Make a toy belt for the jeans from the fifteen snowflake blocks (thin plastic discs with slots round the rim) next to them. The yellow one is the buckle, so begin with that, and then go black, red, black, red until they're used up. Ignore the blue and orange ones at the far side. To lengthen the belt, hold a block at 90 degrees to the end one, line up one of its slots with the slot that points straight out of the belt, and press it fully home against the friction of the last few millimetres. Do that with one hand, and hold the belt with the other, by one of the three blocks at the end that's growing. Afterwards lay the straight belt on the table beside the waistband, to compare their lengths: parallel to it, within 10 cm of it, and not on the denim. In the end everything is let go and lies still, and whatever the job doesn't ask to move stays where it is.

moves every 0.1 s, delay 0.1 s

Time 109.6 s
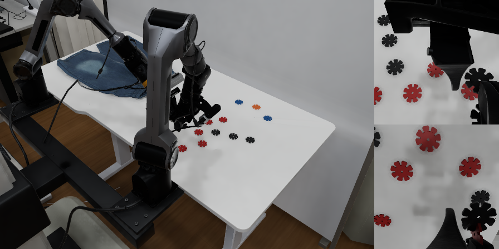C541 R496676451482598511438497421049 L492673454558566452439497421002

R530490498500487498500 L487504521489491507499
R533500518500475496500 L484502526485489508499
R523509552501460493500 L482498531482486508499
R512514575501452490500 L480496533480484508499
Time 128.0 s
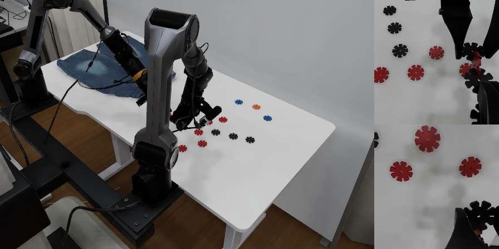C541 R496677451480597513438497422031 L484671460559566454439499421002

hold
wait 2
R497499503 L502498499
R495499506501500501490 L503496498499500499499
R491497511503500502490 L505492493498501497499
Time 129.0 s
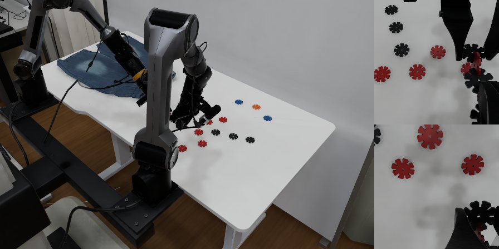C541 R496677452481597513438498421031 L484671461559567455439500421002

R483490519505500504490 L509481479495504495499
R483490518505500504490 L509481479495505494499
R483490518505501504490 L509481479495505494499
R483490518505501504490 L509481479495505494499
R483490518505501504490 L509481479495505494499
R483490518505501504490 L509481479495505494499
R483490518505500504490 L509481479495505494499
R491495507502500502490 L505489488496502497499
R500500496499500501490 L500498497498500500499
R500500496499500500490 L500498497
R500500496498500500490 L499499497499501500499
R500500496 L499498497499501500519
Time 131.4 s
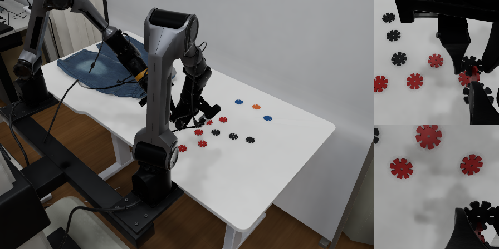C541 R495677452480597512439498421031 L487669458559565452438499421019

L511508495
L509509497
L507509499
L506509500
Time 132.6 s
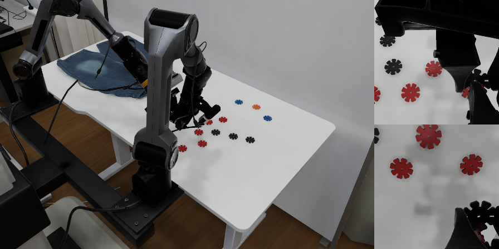C541 R495677452480597512439498421031 L491673454558566453438498421019

L501501502
hold
hold
hold
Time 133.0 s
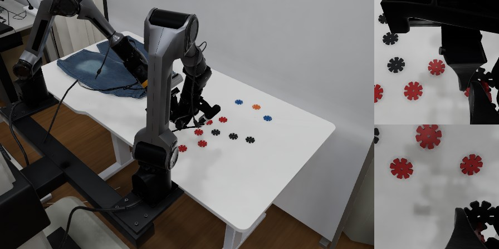C541 R495677452480597512439498421031 L492673455559567454439499421019

L500500500500500500481
L500500500499500500481
L500500500500500500494
hold
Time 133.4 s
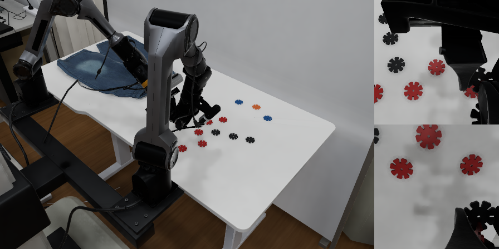C541 R495677452480597512439498421031 L492673455559567454439499421001

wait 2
R500500500500500500520
R500499500500500500520
R511492491500500500516 L497501506495496503499
R522485483 L494503513490492506499
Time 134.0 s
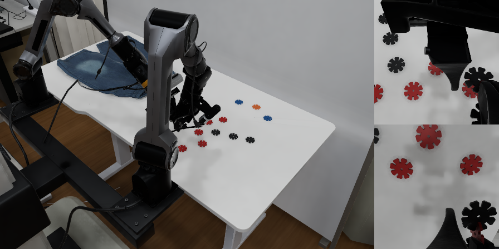C541 R496676452480597512439498421049 L492673455559567454439499421001

R532495488499488496500 L489504525480485510499
R535509497498475493500 L484504533473479513499
R528520523498460488500 L482501538468475514499
R521527543497450486500 L483497538467474513499
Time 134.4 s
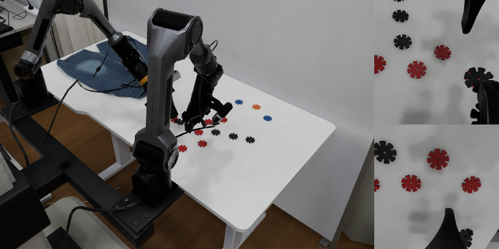C541 R506675449483598509451500413050 L488675463560564452455477414002

R511531551497450485500 L487493528473479508499
R504534551497453486500 L491491519480485505499
R500534535498468490500 L495490509488492501499
R499534522500481494500 L498491503493497500499
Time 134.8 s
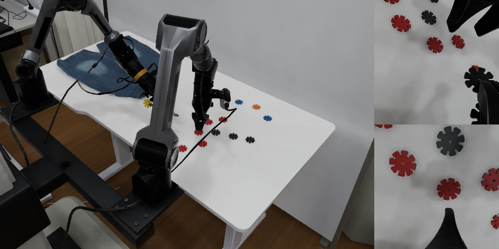C541 R510685463495600499501499400050 L484676473565558450479451415002

R499523512501491497500 L499492500496499499499
R501512509502496499500 L499493499
R501505508502498499500 L499493499
R500503507 L499493499
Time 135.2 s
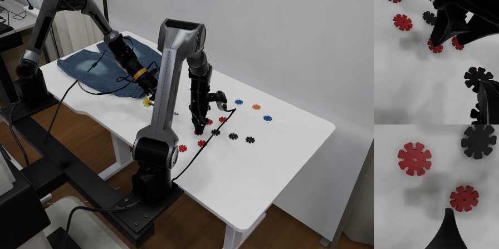C541 R509692466498600498512498401050 L484675473565557450481448417002

R499503506 L499494500
R500503506 L499497500
R500502505
R500501503
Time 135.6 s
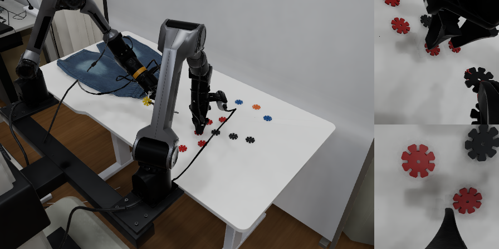C541 R510692466499600499512499401050 L484674473566555449481447417002

hold
hold
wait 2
R499509498
R498517496500499500500
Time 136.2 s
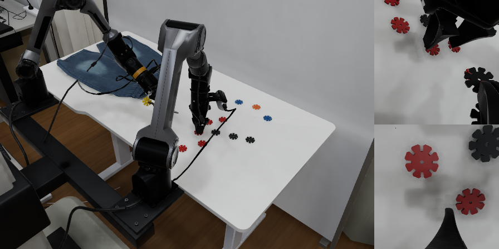C541 R510693467499600499513499401050 L484674473566555449481447417002

R498519497
R499518496
R499514496499499500500
R499511496
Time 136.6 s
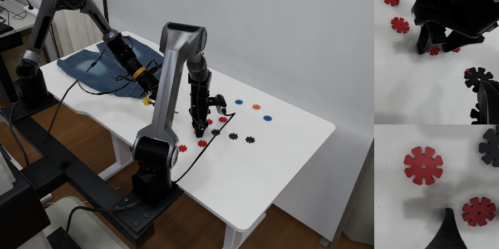C541 R510698468500600500513500401050 L484674473566555449481447417002

R499504497
R500501498
R500502498500500500460
R499502497500500500460
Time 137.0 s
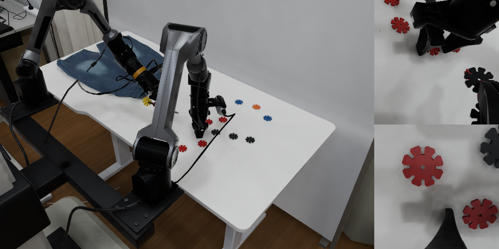C541 R510699467500600500514500401042 L484674473566555449481447417002

R499502498500500500465
R499502497500500500470
R499502497500500500470
R499502497500500500470
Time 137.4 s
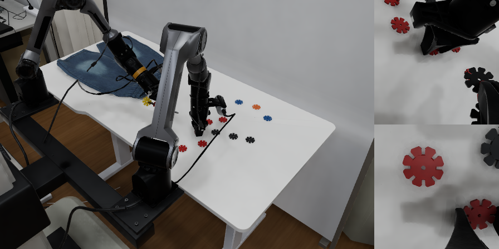C541 R510699468500600500514500401031 L484674473566555449481447417002

R499495498
R500488499
R500473498501501503490 L504500502496495502499
R499460497501502505490 L508500504491491505499
R500465500508506516490 L515501508481484509499
R504476503515512526490 L522501511474478512499
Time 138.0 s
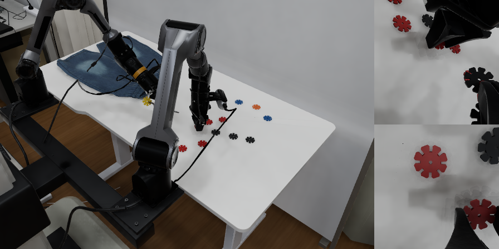C541 R510691469497600503514504401031 L485674473567555450487442420002

R516482513525516527490 L525503514470475513499
R525481520531518523490 L526503515468474513499
R512479518526515514490 L520503512475479510499
R497479514519511507490 L515503509481484507499
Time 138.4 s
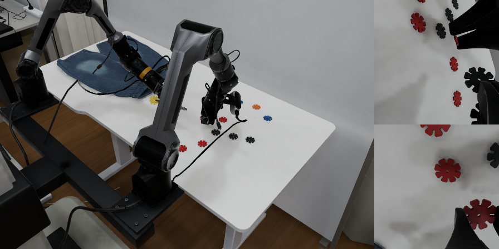C541 R516686473475592531492530405031 L492674477573549452516420442002

R484484507509506504490 L510503505489491504499
R480486504505503502490 L506502503495496502499
R483489503503502501490 L504502502
R486491502 L503502502
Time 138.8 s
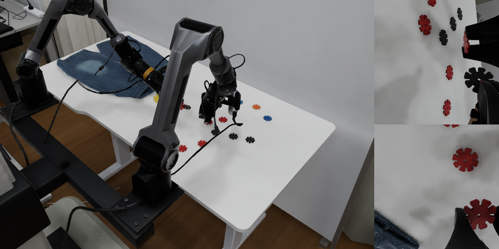C541 R513682475474587542484540409031 L494674478575547454525415454002

R491492501 L503503502
R495494501 L503503502
R497494501 L502503501
R498495500 L501502500
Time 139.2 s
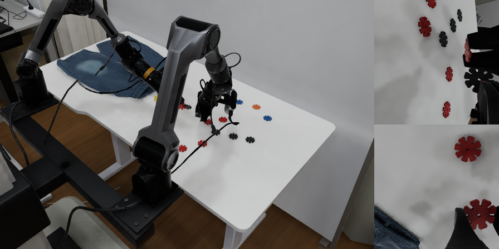C541 R510681476474587543484540410031 L495674479575547454525415454002

R498495500
R498495500
R498496500
R499497500
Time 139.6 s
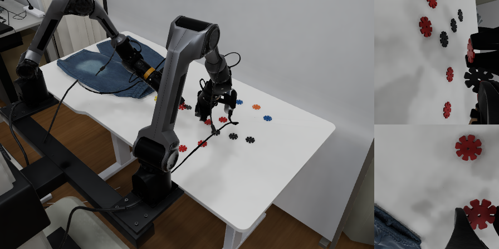C541 R510681476474586544483541410031 L495674479575547454526415454002

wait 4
R498500500
R496500500
R495500500
R495500500
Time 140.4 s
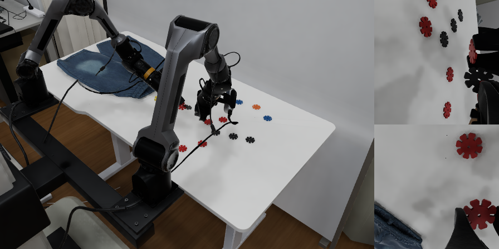C541 R509680476474586544483541410031 L495674479575547454526415454002

R496499501
R496499501
R497499501
R497499500
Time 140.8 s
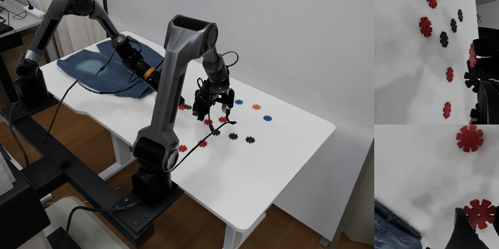C541 R507680476473586544484541410031 L495674479575547454526415454002

R498499500
R498500501
R498500501
R497499501
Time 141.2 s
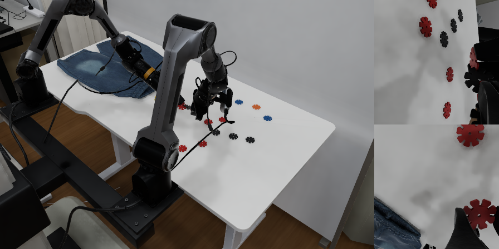C541 R506679476473586544484541410031 L495674479575547454526415454002

R497499501
R496499501
R497499500
R497500500
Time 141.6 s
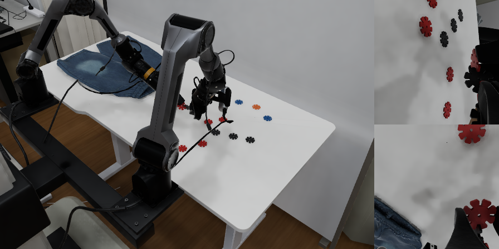C541 R505679476474586544484541410031 L495675479575547454526415454002

R498500500
R498500500
R498500500
R498500500
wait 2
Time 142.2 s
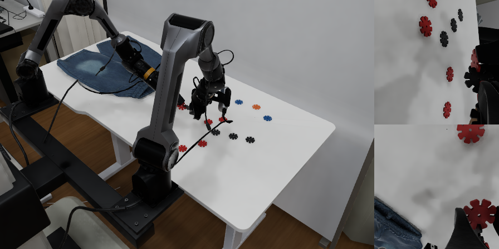C541 R505679476475586544483541410031 L495675479575547454526415454002

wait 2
R489499500500497503490 L502498502500499499499
R480497500499495505490 L505496503
R463495497499491510490 L509493506499497497499
R447493494498487515490 L514489509499495496499
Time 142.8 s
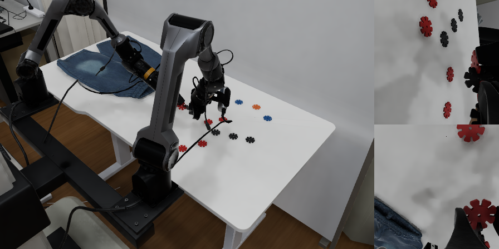C541 R504679476474586544483541410031 L495675479575547454526415454002

R439491491498484517490 L516486510498495495499
R429489488497481520490 L519484511498494494499
R430489488497481520490 L518484511498494495499
R431489488497482519490 L518485511499494495499
R431489488497482519490 L518485511499495495499
R431489488497482520490 L518485511499495495499
R432488489497482519490 L518485511499495495499
R432488489497482519490 L518485511499495495499
R431489488497482520490 L518485511499495495499
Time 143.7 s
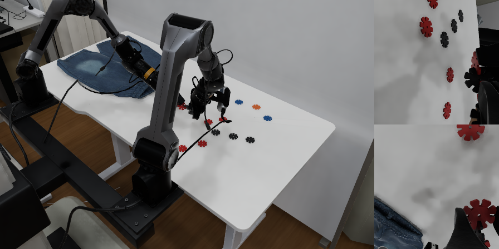C541 R504679476474586544482541410031 L495675479575547454526415455002

R431489488497481519490 L518485511499495495499
R464494495499489510490 L509492506499497497499
R496499501500498501490 L500499500500500499499
R499500500500499500490 L500500500500501500499
R503501500500500499490 L499500500
R502500500500499499520
R501500499500499500520
R515495495500499500516 L491501509504502499499
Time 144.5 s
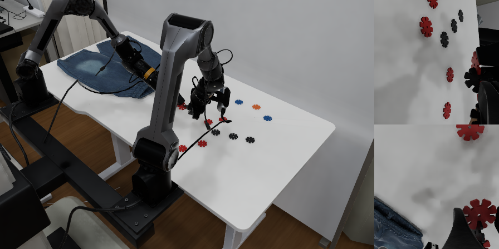C541 R504678476474586544482541410041 L495675479575547454526415455002

R530489490 L482501519508505497499
R519498490495494498500 L467501528514509495499
R503509492490489497500 L456498533517512493499
R467518490483482494500 L445495532520516492499
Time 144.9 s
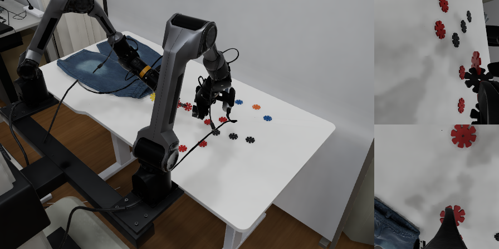C541 R507677473472587541485538409050 L489676486574550456523419446002

R440525486478477492500 L438494531521518491499
R426525481477474485500 L432493523520520491499
R426522478479472480500 L428492517520521490499
R435520481487474476500 L432492507517520491499
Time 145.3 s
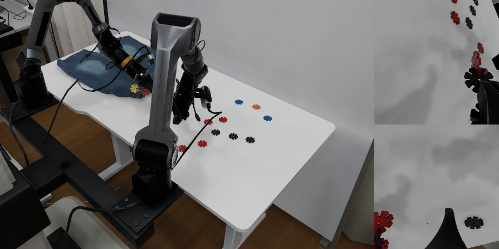C541 R486683468474596511515516402050 L469675498571555455507432427002

R443519486494475474500 L437491500514519491499
R466523494499483481500 L451491495510515492499
R485527499501491488500 L462492492507512493499
R500521502501497495500 L478493492504508495499
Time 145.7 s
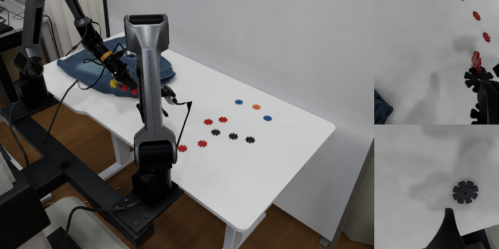C541 R466688462496600498543500410050 L450674501568556452488444418002

R504514502 L489494492502506497499
R505508502 L495495493500504498499
R505506502 L496496494499503499499
R505506502 L497496494
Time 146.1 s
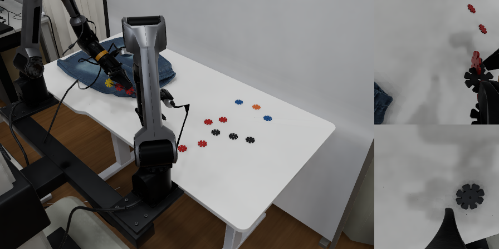C541 R466691462498600498543499410050 L447673500567556451484447417002

R505506502 L497496495
R504504502 L497496496
R503502502 L498497497
R502501501 L499499498
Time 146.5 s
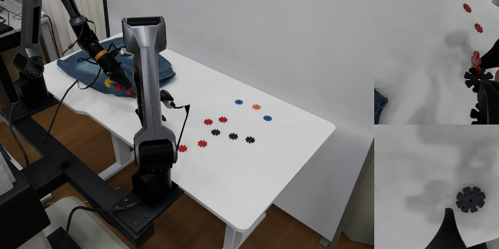C541 R466692462499600498544499410050 L446672499566555449481447417002

hold
hold
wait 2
R500507501501500499500
R499515501502501498500
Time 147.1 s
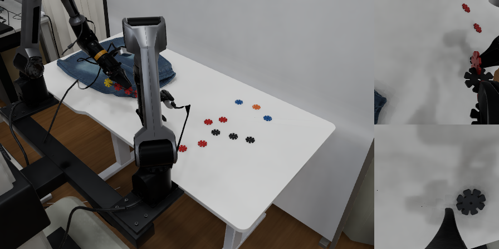C541 R467693463499600498544499410050 L446672499566555449481447417002

R499518500
R499517499
R498513499
R497510499
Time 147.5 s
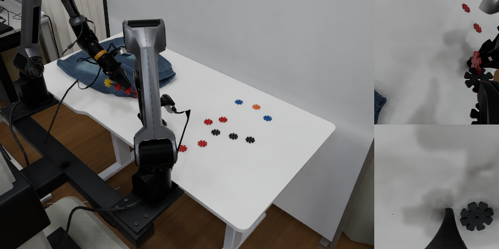C541 R468698463501600500542500409050 L446672499566555449481447418002

R497503499
R497500499
R497500499500499500460
R497500499500499500460
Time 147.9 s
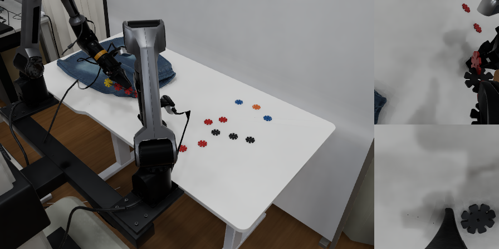C541 R468699463501600500543500410042 L446672499566555449481447418002

R498500498500499500465
R497501498500499500470
R497501498500499500470
R497500498500499500470
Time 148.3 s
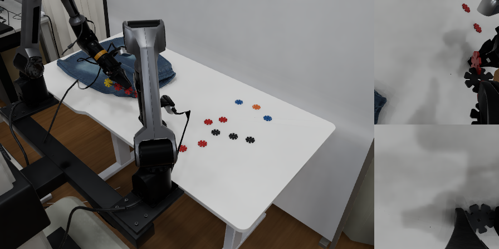C541 R468699463501600500543500410031 L446672499566555449481447418002

R498494498
R498488498
R502475498499502501490 L512503496505504499499
R507462500500505501490 L524506492510507498499
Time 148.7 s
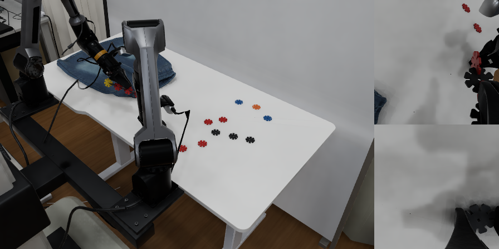C541 R467698463502600501544500410031 L446672499566555449480447418002

R527463492498517504490 L540507483517512496499
R547470485496528507490 L551508479521513495499
R562479474496539511490 L558506469523514493499
R566483469497545512490 L560503462522514492499
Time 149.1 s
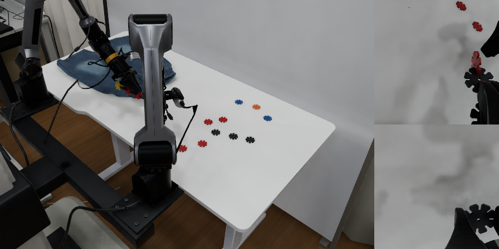C541 R477688461497600500525500403031 L458673491561560449465462414002

R562485466499547513490 L556499453520514491499
R557486466501548513490 L553496448519513491499
R547486468503545512490 L543494448516511491499
R539486471504542510490 L536493451513509492499
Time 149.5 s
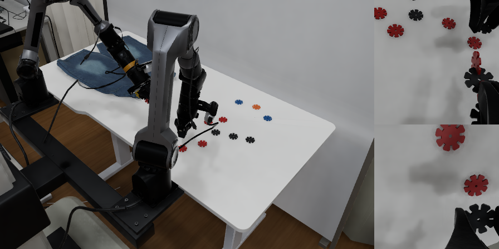C541 R498684449485599503471499404031 L475672474558565451447485417002

R517485487504531508490 L526494463509506494499
R498485502503521505490 L519495472507503496499
R487487511502511503490 L512498486505501497499
R483489512501506503490 L508500495503499499499
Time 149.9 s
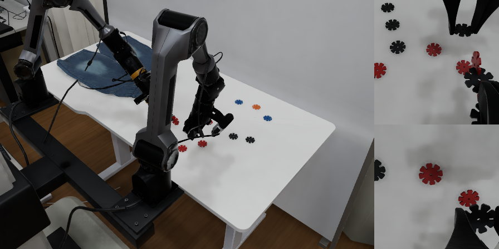C541 R504680445482598512442499419031 L482670461558566451438496421002

R485491510501503502490 L507501501
R488491510501502502490 L506501503
R493492508 L505501502
R496493506 L505501502
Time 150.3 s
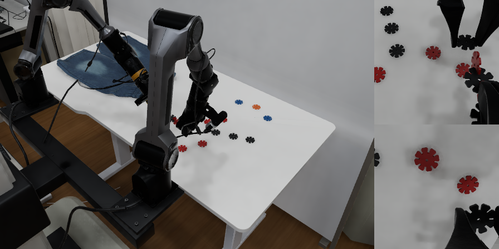C541 R500679447481597512439498420031 L483670460558566452438497421002

R499493506 L504501501
R500493506 L503501500
R500493506
R500493506
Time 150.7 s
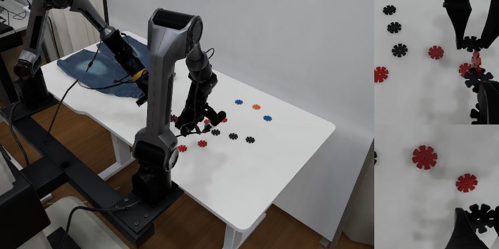C541 R500679447481597512439497421031 L484671460559566454439498421002

R500494505
R500496503
R500498502
hold
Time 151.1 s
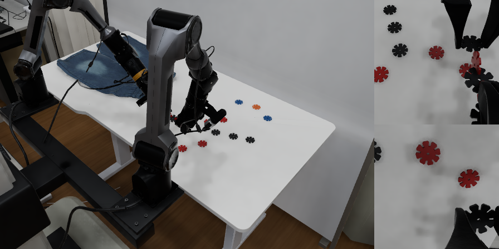C541 R499678448480597513439498421031 L484671460559566454439498420002

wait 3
R499501501
R498501502
R498501502
R498501503
R497501503
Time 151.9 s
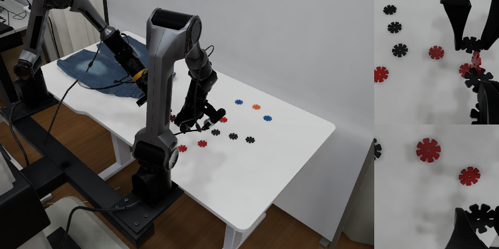C541 R499677449480597513439498421031 L484671460559566454439498420002

R497500503
R496500503
R496500503
R496500503
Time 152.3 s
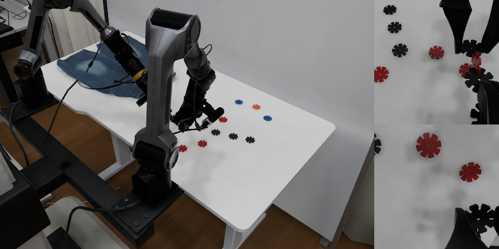C541 R498677450480597513438498421031 L484671460559566454439498420002

R496500503
R498500502
R498500501
R499500501
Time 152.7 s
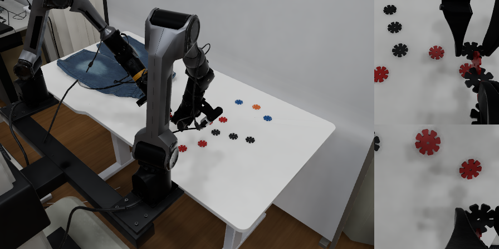C541 R497677450480597513437498422031 L484671460559566454439498420002

hold
hold
hold
hold
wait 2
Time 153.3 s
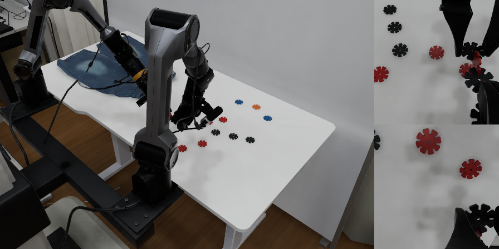C541 R497677451480597513438498421031 L484671460559566454439498420002

hold
R497500503 L501498499500500499499
R495499505501502501490 L502496498499501498499
R491497510502502502490 L505492493499502497499
R488495515503502503490 L507489489498502497499
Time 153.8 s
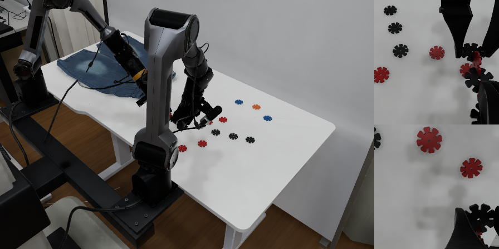C541 R497677451481597513438498421031 L484671461559566454439499421002

R485493518504502504490 L508485484496503496499
R483491521506501504490 L509481478495504494499
R483491520505501504490 L509481478495505494499
R484491519505501504490 L508481478495505494499
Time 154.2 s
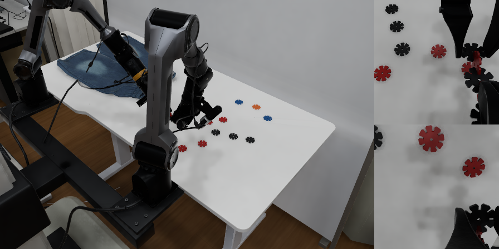C541 R497677452481597514438499421031 L484671461559567455440500420002

R483490518505501504490 L508481477494505495499
R483490517505501504490 L508481477494505495499
R483490517504501504490 L508481477494505494499
R483490517504501505490 L508481477494505494499
R483490517504502505490 L508481477494505494499
R483490517504501504490 L508481477494505495499
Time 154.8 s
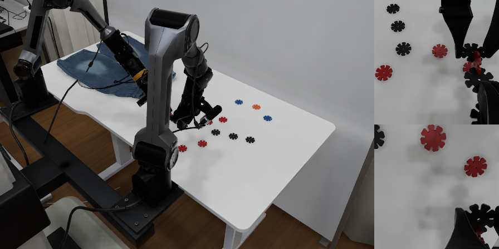C541 R497677452481597514438499421031 L485671462559567455440500420002

R483490516504501505490 L508481476494505495499
R483490516504501505490 L508481476494505495499
R491495505501501503490 L503489486496503497499
R499500494498501501490 L499497496498501500499
R500500494 L499498496
R500500494498500500490 L498498496
R500500494 L498498496498501500519
R500500495 L499498496498501500519
R500500495 L499499497498501500512
